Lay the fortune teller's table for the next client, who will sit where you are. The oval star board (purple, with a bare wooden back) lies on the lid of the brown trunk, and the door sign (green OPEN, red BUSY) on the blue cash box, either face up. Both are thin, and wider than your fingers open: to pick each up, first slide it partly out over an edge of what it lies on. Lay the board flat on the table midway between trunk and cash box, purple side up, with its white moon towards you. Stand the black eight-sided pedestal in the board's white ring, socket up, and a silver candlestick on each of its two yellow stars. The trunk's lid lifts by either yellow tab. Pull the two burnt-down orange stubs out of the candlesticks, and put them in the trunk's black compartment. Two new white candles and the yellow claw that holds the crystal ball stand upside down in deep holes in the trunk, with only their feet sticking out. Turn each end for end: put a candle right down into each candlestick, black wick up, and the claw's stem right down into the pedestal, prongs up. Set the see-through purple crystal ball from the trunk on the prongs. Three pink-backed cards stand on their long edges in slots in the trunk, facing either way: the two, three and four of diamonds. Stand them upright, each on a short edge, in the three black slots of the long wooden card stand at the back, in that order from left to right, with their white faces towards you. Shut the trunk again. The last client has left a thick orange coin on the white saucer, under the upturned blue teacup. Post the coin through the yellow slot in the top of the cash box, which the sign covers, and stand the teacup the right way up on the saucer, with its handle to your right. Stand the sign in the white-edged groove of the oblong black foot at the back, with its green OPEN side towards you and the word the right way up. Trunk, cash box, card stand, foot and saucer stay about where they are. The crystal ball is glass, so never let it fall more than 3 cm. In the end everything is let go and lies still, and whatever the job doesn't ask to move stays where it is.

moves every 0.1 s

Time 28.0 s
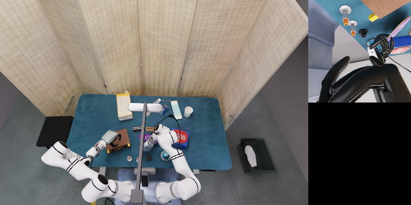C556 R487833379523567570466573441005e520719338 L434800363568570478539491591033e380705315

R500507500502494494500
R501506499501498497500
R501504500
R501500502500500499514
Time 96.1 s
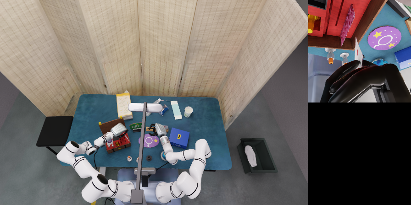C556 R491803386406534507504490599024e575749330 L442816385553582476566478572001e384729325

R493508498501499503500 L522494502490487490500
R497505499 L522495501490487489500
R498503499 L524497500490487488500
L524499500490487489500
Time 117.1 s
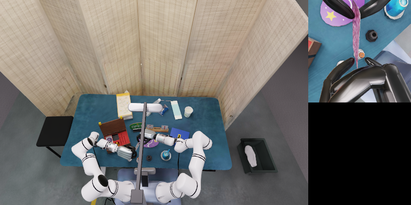C556 R473802361435539435426487566001e570729337 L464807348541589519571482432018e398739334

L500501501500500500506
hold
hold
hold
L497496497
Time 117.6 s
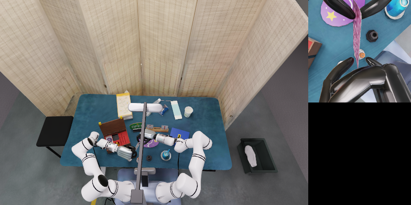C556 R473802361435539435426487566001e570729337 L464807348541589519571482432020e397738334

L495492494
L491489492498497502500
L489489491496495503500
R504503504501502499500 L490494494492492505505
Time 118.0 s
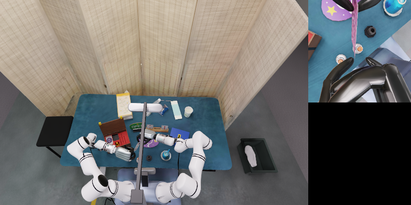C556 R473802361435540435426487566001e570729336 L462803345538591517575481436020e394732333

R507504507502505497500 L493500499489489506505
R513507515504509493500 L494505501489487507506
R517507522505512491500 L494507501489487507505
R521509526505515490500 L494508501488486507505
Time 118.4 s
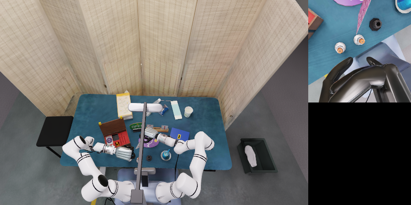C556 R479806368433553448433489574001e572727336 L460805345527596507586479454023e391725331

R521509526505516490500 L494508501488485507505
R521509527504516490500 L494509501489485506506
R521510527505516489500 L494509501490485506505
R522510527505516488500 L494511501490484506506
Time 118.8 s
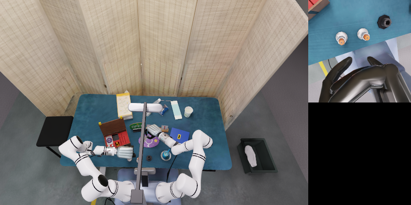C556 R488810379434568468449491586001e568724337 L458808345519598497595481476026e389721329

R521511526505516489500 L493511501490484506506
R521511526505516489500 L493513501491483505506
R520512525505515488500 L493513501492483505505
R520511525505515488500 L494514500492482504506
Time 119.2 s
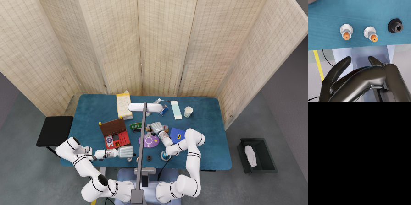C556 R496815389442580487467491594001e557725341 L456813346514598489599486501029e386720326

R520511526505516488500 L494515500493482504505
R521511526504516488500 L494517499494482504505
R520511526504516489500 L494518499495481504500
R518510525505515490500 L495520498496482504500
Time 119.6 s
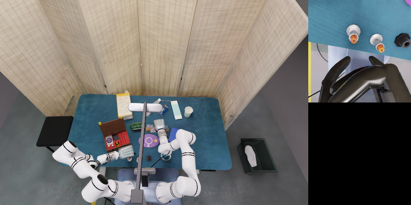C556 R505819401456590505487488598001e546729343 L453820347510599487596493527031e382724322

R515510520504512491500 L496519498496485503500
R510508514502509493500 L498515498497488502500
R506507512501506496500 L499513499499492501500
R504507511501504498500 L500512498499494500500
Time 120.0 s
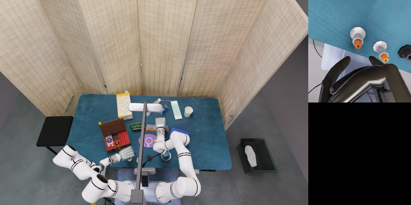C556 R510823407465593513497485599001e539734343 L452826346509599486591497541031e379732320

R503507510501503498500 L499511500499496501500
R502506508500503498500 L499509500499496501500
R501505506 L499508500500497501500
R500503504500501500500 L499506500
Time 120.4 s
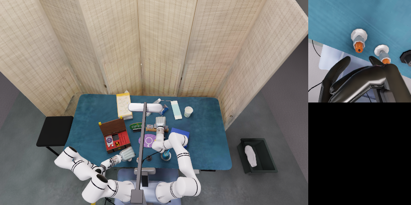C556 R511824410468593515500485599001e537737342 L452829346508599486590499544031e379736319

R500504504 L499505501
R500505505 L499506501
R501505505500501499500 L500507500
R501504503 L499506500
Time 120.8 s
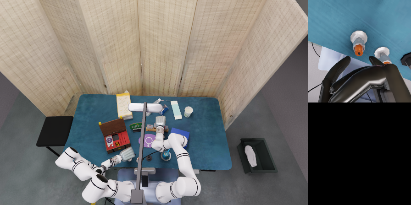C556 R511826412468594515501484599001e536738342 L451831346508599486589499545031e380738319

R500503501 L499503500
hold
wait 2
R500501500
R500503499499500500500
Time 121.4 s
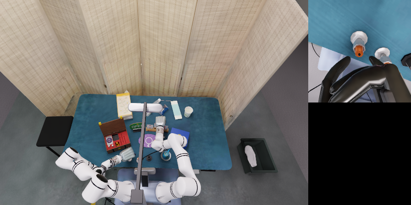C556 R511827412469594515501484599001e536739342 L451832346508599486589499545031e380738319

R500505499498499501500
R501506499
R502504500498500501500
R501503500
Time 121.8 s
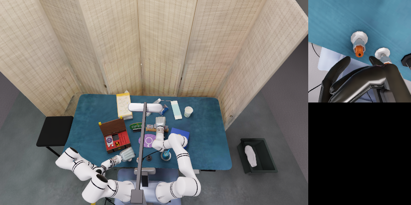C556 R511829412468594512500487599001e537739342 L451832346508599486589499545031e380738319

R501502500
R501502500
R500503500
R500503500
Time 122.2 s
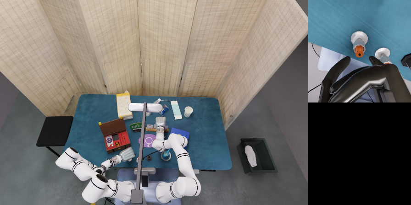C556 R511829412468594512501487599001e537740342 L451832346508599486589499545031e380738319

R500503500
R500503500
R500504500
R500506500
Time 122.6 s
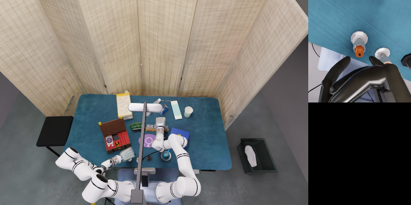C556 R511831412468594512501487599001e537741341 L451832346508599486589499545031e380738319

R500507501
R500508501
R500507501
R500504500
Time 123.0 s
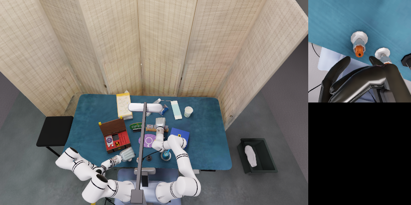C556 R511833412468594512501488599001e536744341 L451832346508599486589499545031e380738319

hold
hold
hold
R501500500500500500531
R501500500500500500531
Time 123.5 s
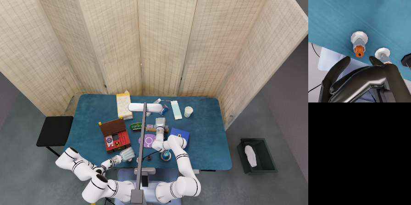C556 R511834412468594512501488599015e536744341 L451832346508599486589499545032e380738319

R500500500500500500520
R500500500500500500505
hold
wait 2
R502495500 L500503500500499500500
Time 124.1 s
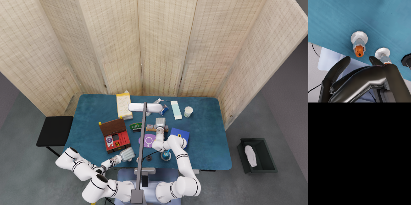C556 R511833412468594512500488599024e536743341 L451832346508599486589499545032e380739319

R503490500 L500505500
R504485501 L500507500
R503485501 L500508501
R501486501 L500507500
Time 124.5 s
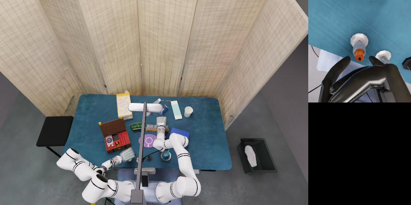C556 R513829412468594512501488599024e538739342 L451835346509599486589499546032e380741319

R501489500 L500505500
R501491500 L500504500
R500494500 L500503500
R499494500 L500503500
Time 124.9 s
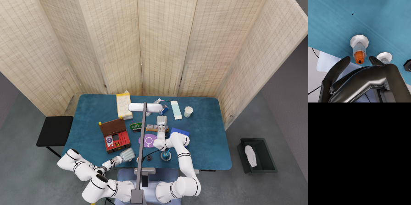C556 R513826412468594512501488599024e539736342 L451837346509599486589499546032e381743318

R499493500 L500503500
R500492500 L500503500
R500493500 L500503500
R499497500 L500502500500500500465
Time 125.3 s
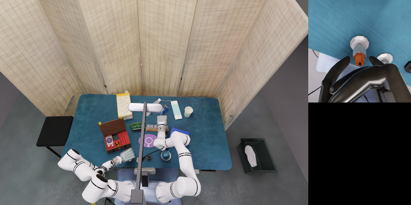C556 R514823412468594512501488599024e540734343 L451838346509599486589499546023e381743318

R499498501 L500500500500500500465
L500500500500500500489
L500500500500500500492
L500500500500500500492
L500500500500500500492
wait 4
R496501493500497501505 L500498500
R491502487499494502505 L500495500
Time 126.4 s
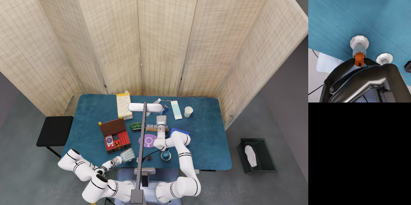C556 R512823411466593511498488599025e541734343 L451837346509599486589499546013e381743318

R487503477498490502507 L500492500
R485502472499488503506 L500490500
R486503475499489502505 L501490501
R486503476499489502507 L499486504501500499492
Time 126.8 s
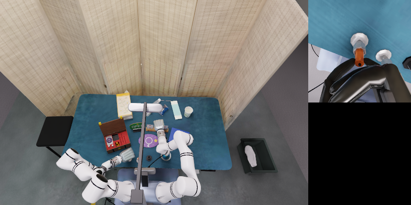C556 R505824400462592503483490598030e544733343 L451834346509599486589498546013e380740318

R484502473499488502506 L496482506
R484503471498487502505 L496481507502500499492
R483503471498487502507 L491482515503500498492
R483503470498486502507 L485482522504500496492
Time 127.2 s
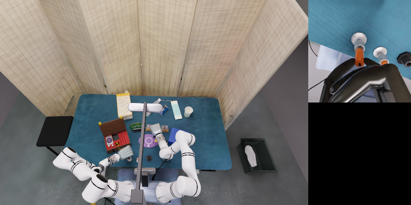C556 R498825389459591493465491593034e547732343 L448827349513598487588494547013e378734318

R483503471498487502505 L482483527505500497492
R484503473498488501506 L481487528505500499492
R483504472497488501506 L479491530504500499492
R483504471497487501505 L478492532503499499492
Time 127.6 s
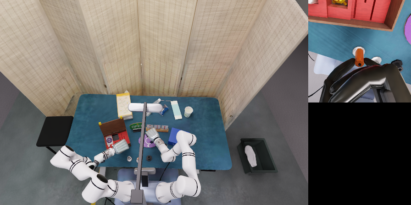C556 R491826377460590483449493586038e548732342 L440822360517598492587489548013e378728318

R490502482498492501500 L485494522503500500492
R490502481498492501506 L486497522
R487503477497490501505 L483499526
R483504471496487501500 L478498533501500502492
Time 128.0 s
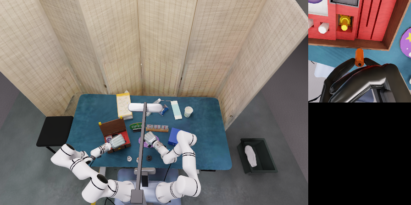C556 R485827369461589475438495578040e549732342 L433821370518598492587488548013e379726320

R490503481498492500500 L486498521
R489502480498492501500 L486501521500500503492
R485503475496489501500 L483504525497500504492
R482504469495486501500 L479505532498500505492
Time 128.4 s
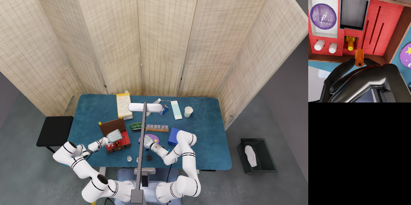C556 R480827360464587466427497569040e549732342 L426822379515598490587492549013e382726323

R482504469495486501500 L484509526498500505492
R482504469495486501500 L488513520498500504492
R484503474496488501500 L492513515498501503492
R487507478496490501500 L496515509
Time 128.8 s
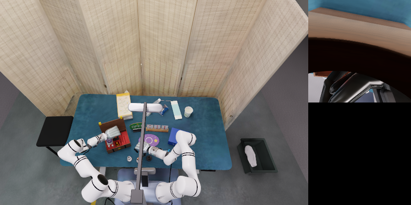C556 R473829349470584455416500555041e547731343 L421827387510599487587498550013e385729326

R489510482497492501500 L500516503
R491510485497494500500 L502515500
R496506491498497500500 L500509500
R498505496 L500508500
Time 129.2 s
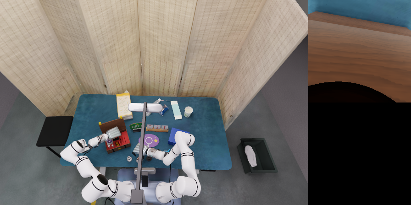C556 R470832344473583451413501549041e546734343 L421831387510599487587498549013e387734327

R499505498 L500509500
R500505498 L500510499
R500505499 L501508500
R500505498 L501508500
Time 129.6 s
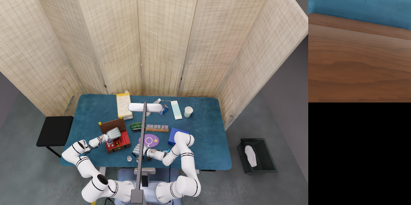C556 R470833344473583451413501549041e546735342 L421835387510599487587498549013e387738327

R501503499 L501508500
R501501499 L500508499
L500506499
L500503500
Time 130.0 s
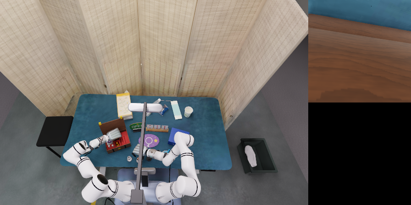C556 R470834344473583451413501549041e546736342 L421837387510599487587498549013e388740327

hold
hold
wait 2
L500500500500500501526
L500500500500500501526
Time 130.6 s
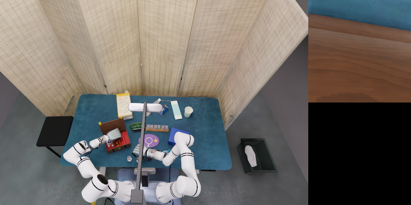C556 R470834344473583451413501549041e546736342 L421838387509599486587499549020e388740327

L500499500500500500516
L500499501500500500505
hold
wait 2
R500503499 L500496500
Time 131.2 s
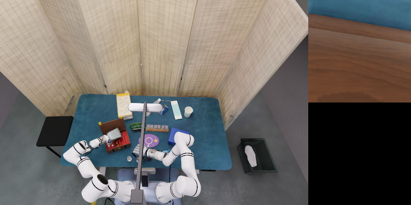C556 R470834344473582450413501549041e546736342 L421837387509599486587499549027e388739327

R501505499499499500500 L500492500
R501510499 L500485501
R501512500 L500482500
R500510498 L500485501
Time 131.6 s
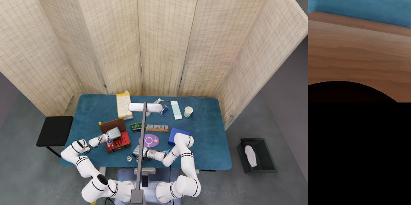C556 R470837343473582450412501548041e546739342 L421832387509599486587499549027e387734327

R500508499 L500488501
R500507500 L500489500
R500507500 L500490500
R500506501 L500492500
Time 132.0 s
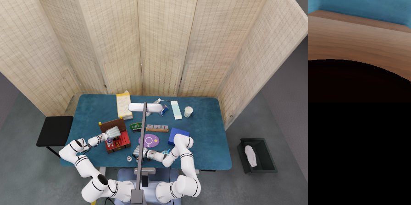C556 R470840343473582450412501548041e546742342 L421828387509599486587499549027e386730327

R500506501 L500492501
R500505501 L500492501
R500505500 L500492500
R501504500 L501494500
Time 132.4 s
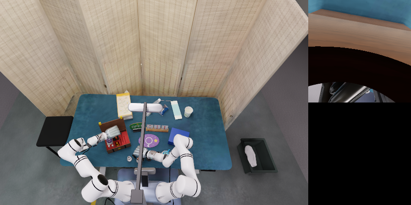C556 R470842343473582450412501548041e546743341 L421825387509599486587499549027e386727327

R501503500500500500465 L501497500
R500501501500500500465
R500500501500500500485
R500500501500500500492
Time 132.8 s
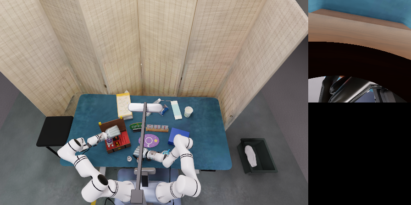C556 R470842343473582450412501548023e546744341 L421825387509599486587499549027e386727327

R500501501500500500492
R500501501500500500492
hold
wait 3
R500497500 L501497498499499498500
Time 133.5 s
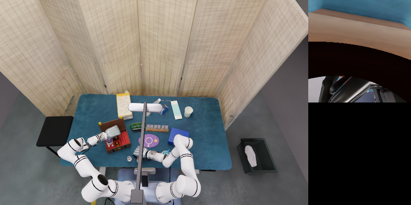C556 R470842343473582449412501548023e546743341 L421825387509599486587499549027e386726327

R500493500 L502495495497498496500
R503485503 L505489489493496492500
R504479507499500500490 L507485484490494489500
R512480518498500498490 L507484484490493489500
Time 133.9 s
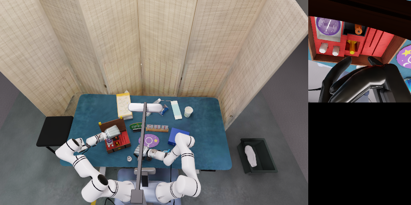C556 R473837345474581448413503549023e548738342 L424820382523595477583494556027e385723326

R518482524497500497490 L507484484491492490500
R516487522498500498490 L505488488493494493500
R516490522499501499490 L504489488494493494500
R520493524499502498490 L504489488494492494500
